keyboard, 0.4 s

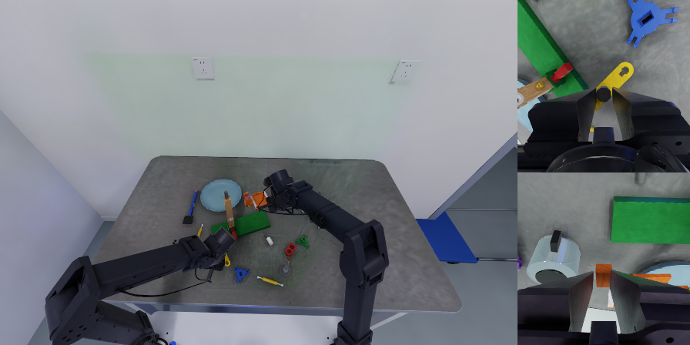R 64 706 513, -19 87 46, -93 -1 -37, 16. L -131 768 336, 9 90 43, -30 43 -85, 16. Camera 849, 0 71 70, 100 0 0

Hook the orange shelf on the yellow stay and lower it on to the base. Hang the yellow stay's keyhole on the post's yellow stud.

R> a1 x16 L> d11 r9 w23 i14 e2 j7 x16
